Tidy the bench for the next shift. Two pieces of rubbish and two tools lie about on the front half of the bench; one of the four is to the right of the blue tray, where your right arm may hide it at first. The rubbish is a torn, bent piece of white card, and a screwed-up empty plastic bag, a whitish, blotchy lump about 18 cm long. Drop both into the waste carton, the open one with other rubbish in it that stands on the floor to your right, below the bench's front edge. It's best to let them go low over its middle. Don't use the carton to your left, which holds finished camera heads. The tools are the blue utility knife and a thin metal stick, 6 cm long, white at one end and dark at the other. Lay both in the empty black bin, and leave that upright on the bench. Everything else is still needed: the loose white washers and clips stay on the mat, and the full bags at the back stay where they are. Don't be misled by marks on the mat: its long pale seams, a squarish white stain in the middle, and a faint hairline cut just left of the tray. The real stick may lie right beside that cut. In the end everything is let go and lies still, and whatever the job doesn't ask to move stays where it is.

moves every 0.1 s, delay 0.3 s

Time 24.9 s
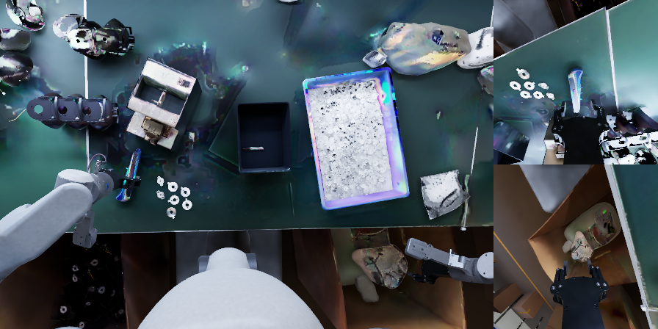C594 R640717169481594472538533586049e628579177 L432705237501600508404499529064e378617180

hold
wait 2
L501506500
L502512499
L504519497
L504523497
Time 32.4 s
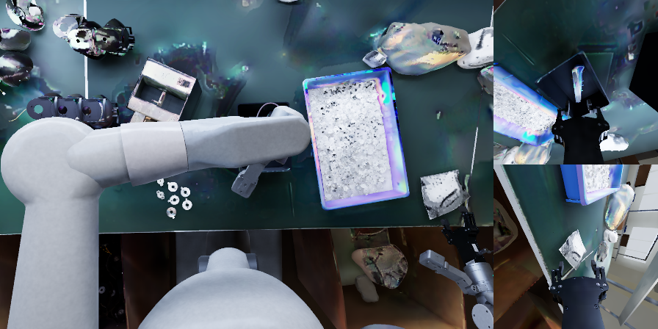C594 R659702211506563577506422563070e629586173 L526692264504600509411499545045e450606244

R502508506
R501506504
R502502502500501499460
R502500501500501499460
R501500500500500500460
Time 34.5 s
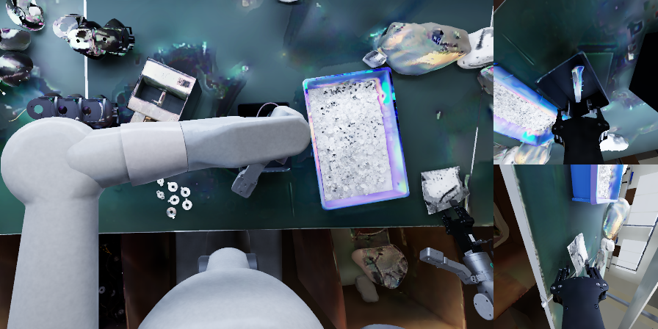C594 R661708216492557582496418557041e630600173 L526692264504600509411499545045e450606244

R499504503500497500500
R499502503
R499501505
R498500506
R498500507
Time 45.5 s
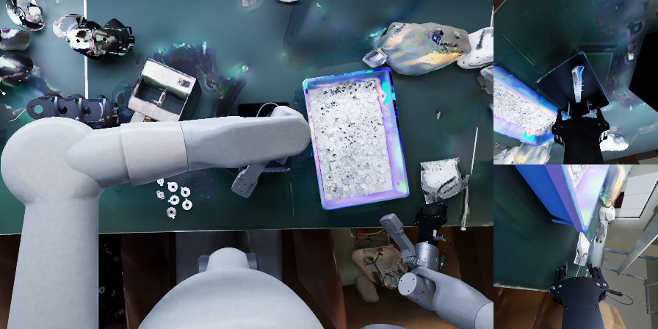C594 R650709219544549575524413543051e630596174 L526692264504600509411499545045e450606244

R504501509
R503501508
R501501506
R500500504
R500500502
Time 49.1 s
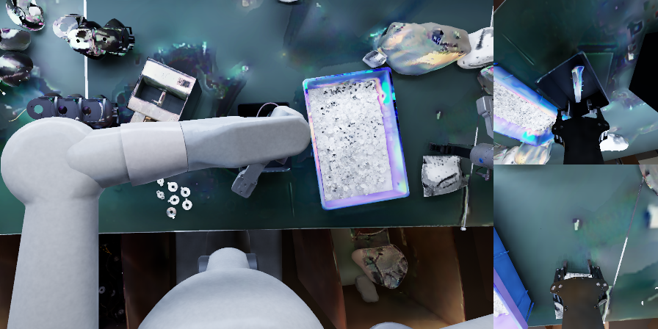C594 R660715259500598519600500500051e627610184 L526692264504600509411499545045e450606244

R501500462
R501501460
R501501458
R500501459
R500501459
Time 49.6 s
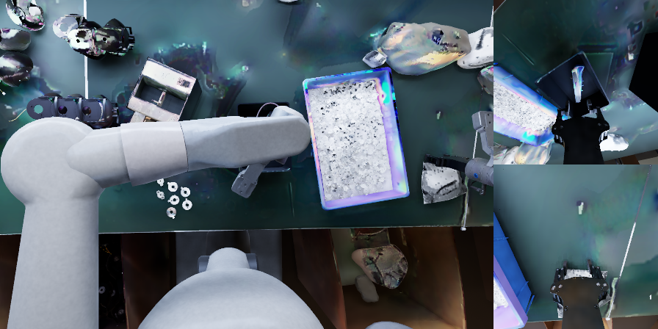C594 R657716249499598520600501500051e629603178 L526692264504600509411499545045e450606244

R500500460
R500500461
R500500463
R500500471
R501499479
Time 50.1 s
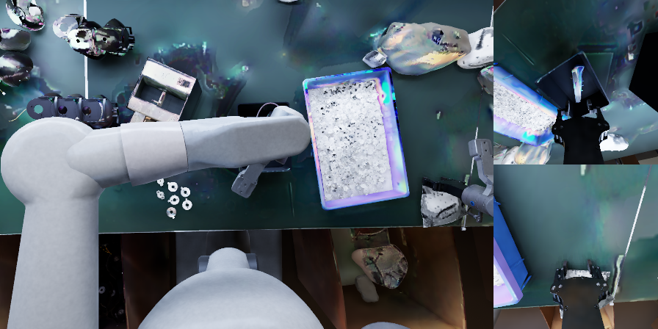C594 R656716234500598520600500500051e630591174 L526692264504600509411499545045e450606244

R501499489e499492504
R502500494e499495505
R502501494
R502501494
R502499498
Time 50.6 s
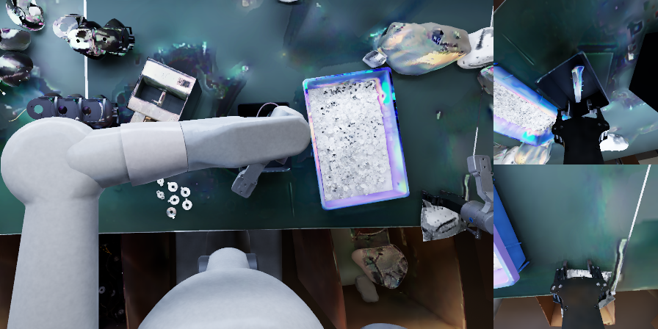C594 R655716224500598519600500500051e629584174 L526692264504600509411499545045e450606244

R502499498
R501500498
R500500499
hold
hold
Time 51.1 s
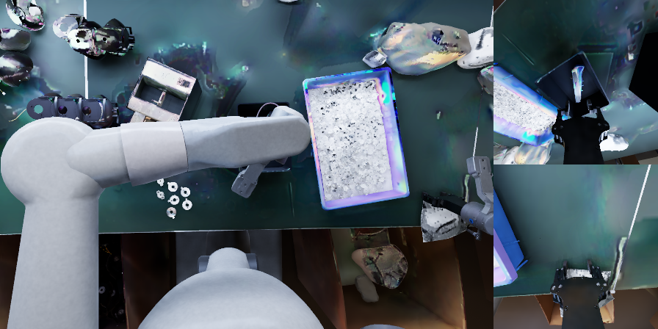C594 R655716223500598518600500500051e629584175 L526692264504600509411499545045e450606244

hold
R500500497
R500500494
R501495497
R501490502
R500476503501497498500
R500463502502494497500
R503461485505487490500
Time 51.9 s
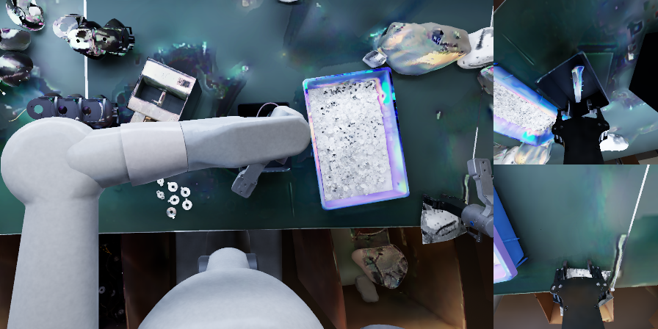C594 R656715221501598518600499500051e628581175 L526692264504600509411499545045e450606244

R503466470507481485500
R499477448507477483505
R499485439508475481505
R497495435507475481516
R497500439508475481514
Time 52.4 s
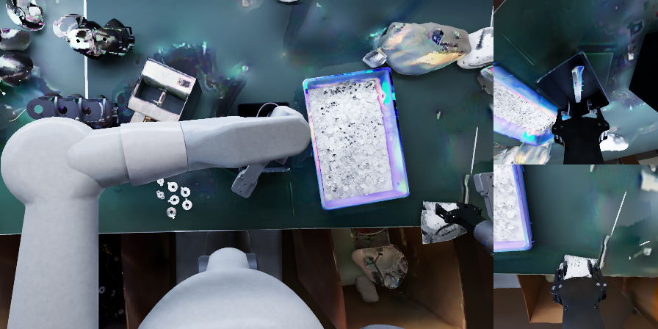C594 R656700215511595529596482522051e624566174 L526692264504600509411499545045e450606244

R495511444508475482512
R494519446508474482505
R492531462508474482500
R491541474508473482500
R489541488509477485500
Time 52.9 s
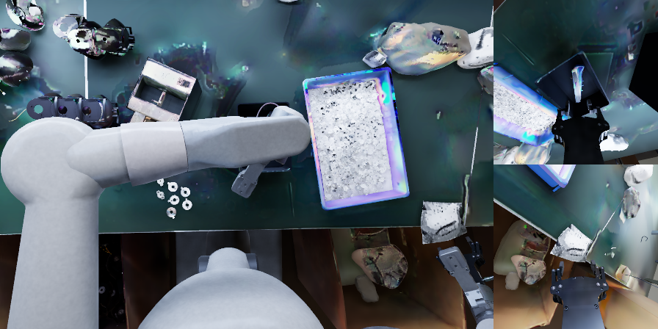C594 R657697188526580554561443555069e625570175 L526692264504600509411499545045e450606244

R490538492509481487500
R493524498509489492500
R499512491509495494500e493522455
R503504487510499494500e490516450
R506500488512501494500e487515446
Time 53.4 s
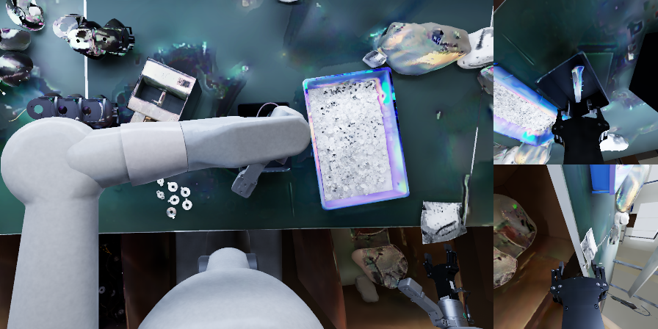C594 R655712183521561576519421558070e629601170 L526692264504600509411499545045e450606244

R508498487512502494500e484515448
R507499489510503495500
R503500497510502497500
R502500502510501497500
R503500500508502498500
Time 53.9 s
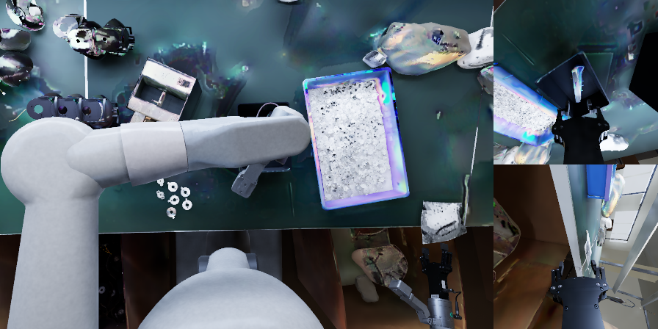C594 R655714184521545587511411544070e625609152 L526692264504600509411499545045e450606244

R502500500506502499500
R501501501503501499500
hold
hold
hold
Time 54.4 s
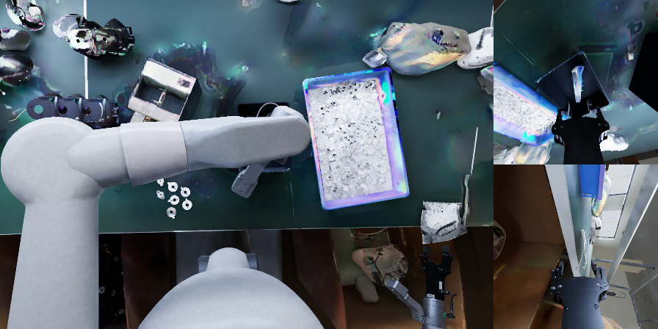C594 R656713184524531592508405530070e618617140 L526692264504600509411499545045e450606244

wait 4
R501500505
R503500510
R506500520
R508500528e499499498
R507499527e498499495
R507498517
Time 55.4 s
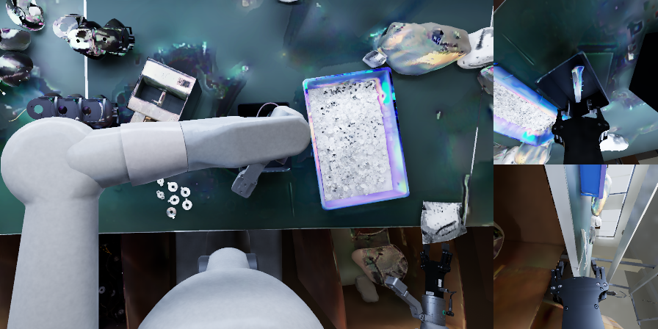C594 R656714186525531592508405530070e617618140 L526692264504600509411499545045e450606244

R503501509
R502500509
R501498506500500500460
R501498504500500500460e497500495
R501499501500499500460e497501494
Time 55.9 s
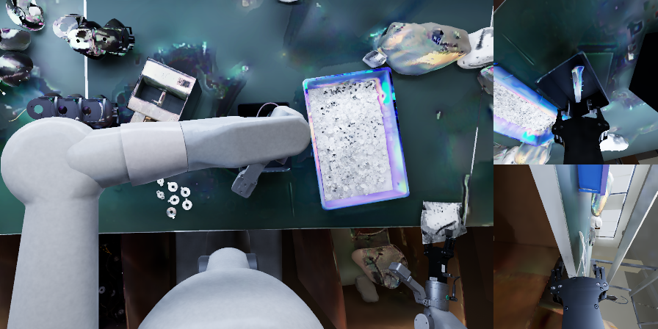C594 R659715195525531592507405530070e617618140 L526692264504600509411499545045e450606244

R501500498500500501460
R500501497500500500461
R499502498499500500462
R499502498499500500462
R499502498
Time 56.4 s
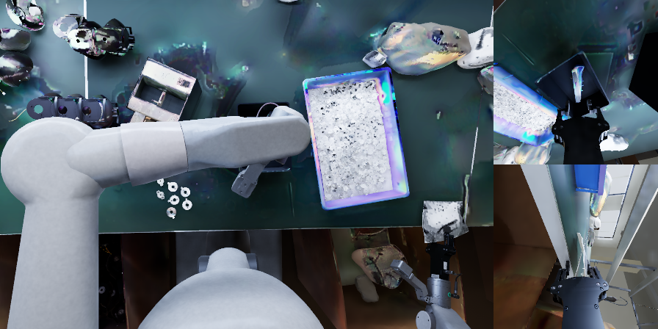C594 R659714198524530592507405529039e617618139 L526692264504600509411499545045e450606244

R499501498
R499501498
R500502498
R500502499
R499502499
R499502499
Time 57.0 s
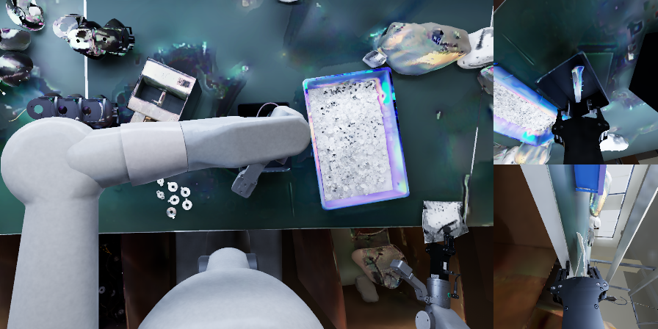C594 R659713198525530592507405529039e617618139 L526692264504600509411499545045e450606244

R499502499
R499497498
R499493496
R500484495
R500476494e503475492
R500467488499499503465e504465491
R500462479499500505468
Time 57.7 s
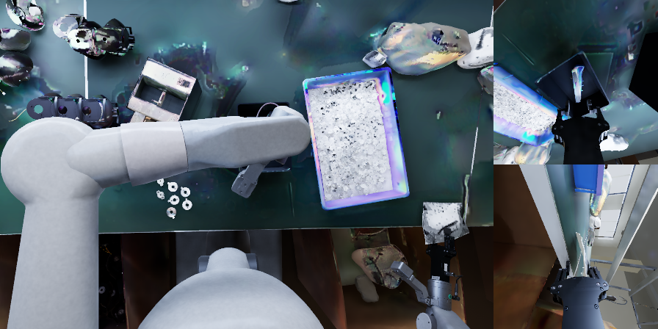C594 R659712197525531592508405530037e618615139 L526692264504600509411499545045e450606244

R497478461495499514469
R495495448491498522469
R490516440484499521490e492489486
R484531440479500518490e490494484
R482546452480503511490
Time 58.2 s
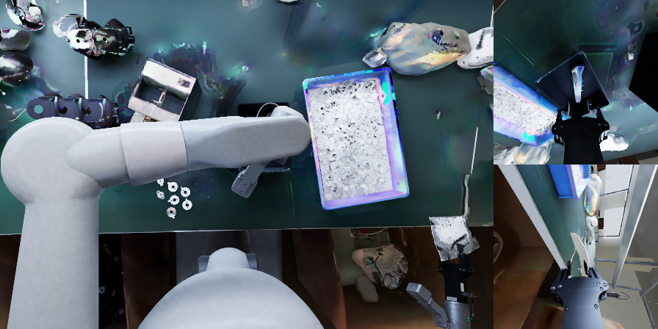C594 R658699189521535591518407531032e620601137 L526692264504600509411499545045e450606244

R478560465480503506490
R478567479484503504490
R481568484487503503490
R491560496495502501490
R498551506
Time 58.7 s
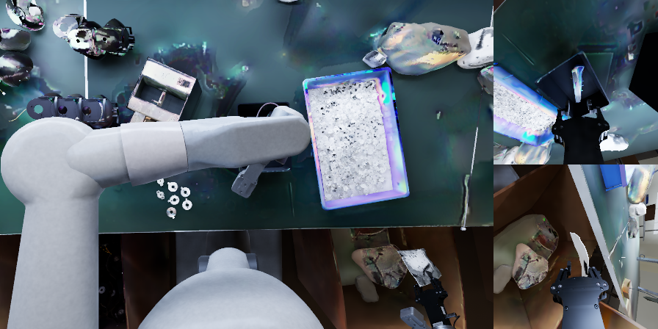C594 R648723159508572569543435563032e616603132 L526692264504600509411499545045e450606244

R501535510
R501521511
R501508507501500500535
R500502505501500500535
R501499503501500500530
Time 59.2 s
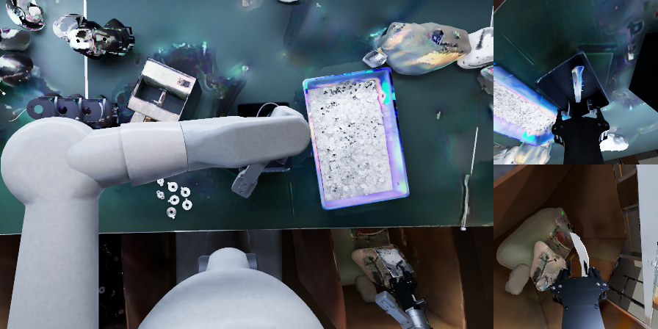C594 R645747155508578563545441567032e609624131 L526692264504600509411499545045e450606244

R501499503501500500511
R501488503
R500477503
R502459499
R501447497
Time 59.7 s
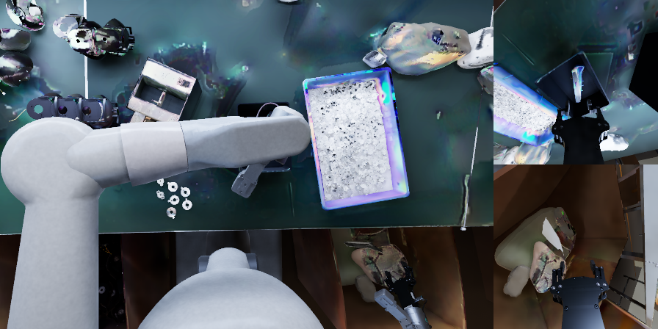C594 R645748157507577563545441567065e609625132 L526692264504600509411499545045e450606244

R500454495
R499465494
R500482497
R501493498
R501498501
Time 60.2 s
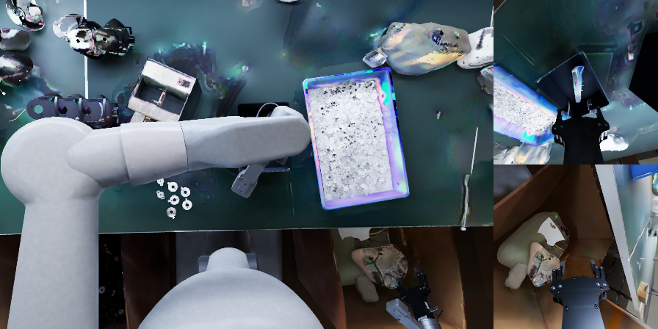C594 R645729157508577564546440566065e616605132 L526692264504600509411499545045e450606244

R502499502
R502499503
R502499503
R501499502
hold
hold
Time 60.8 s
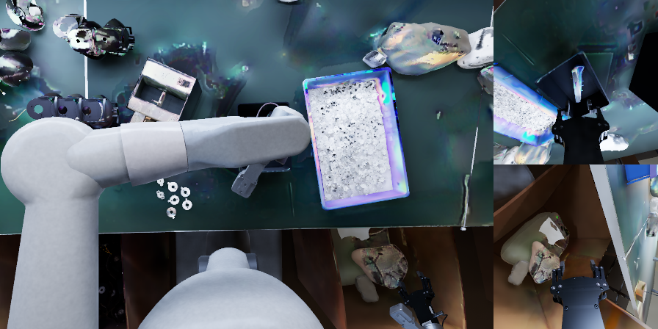C594 R644726156507577563545441567065e618601133 L526692264504600509411499545045e450606244

hold
hold
hold
hold
hold
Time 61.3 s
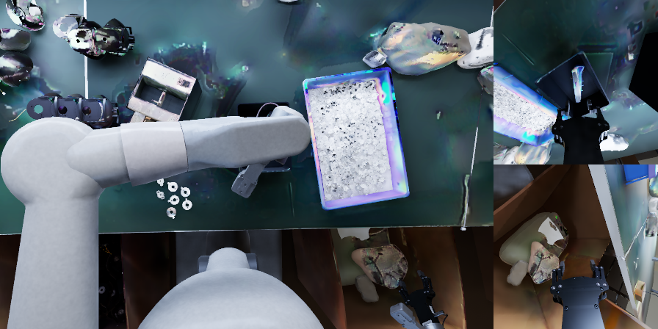C594 R645726156507577563545441567065e618601133 L526692264504600509411499545045e450606244

hold
hold
hold
hold
hold
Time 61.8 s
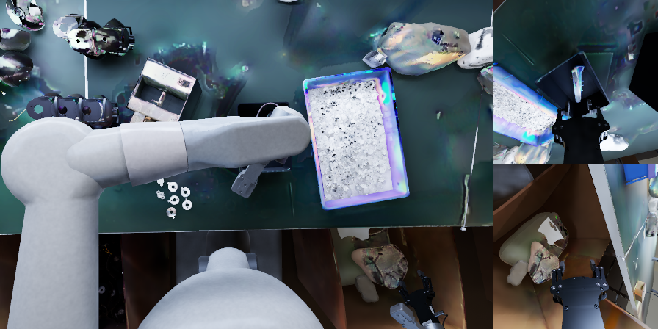C594 R645726156507577563545441567065e618601133 L526692264504600509411499545045e450606244

hold
hold
hold
hold
hold
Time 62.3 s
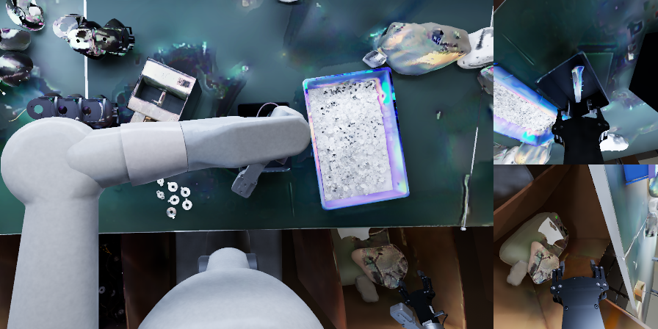C594 R645726156507577563545441567065e618601133 L526692264504600509411499545045e450606244

done
